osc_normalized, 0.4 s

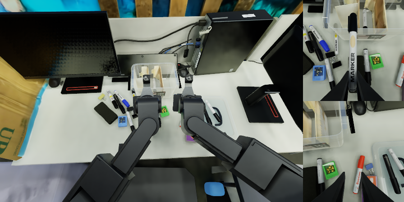R 520 -116 146, 61 -9 -79, -7 -100 5, 28. L 501 43 155, 55 5 -83, 7 -100 -2, 13. Base. Camera 220 22 653, 50 0 -86, 1 -100 0

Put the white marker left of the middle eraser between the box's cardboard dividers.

[-0.237, -0.154, -0.122, -0.018, -0.007, -0.078, 0.46, 0.288, -0.102, 0.015, -0.036, 0.034, 0.016, 0.85, 0.000, 0.000, -0.001]
